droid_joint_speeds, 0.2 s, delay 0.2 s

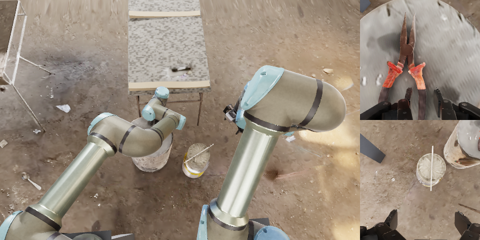R joints 67 -40 112 -152 -88 36, 518 -343 687, -13 11 -99, 85 52 -6, 87. L joints 59 15 34 -120 -87 27, 661 62 379, -24 22 -95, 84 54 -9, 35. Camera 83 -8 1866, 38 -6 -92, -7 -100 4

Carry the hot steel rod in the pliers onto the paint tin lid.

[0.00, 0.00, 0.00, 0.00, 0.00, 0.00, 0.00, 0.07, -0.61, 0.75, -0.17, 0.04, 0.06, 0.30]
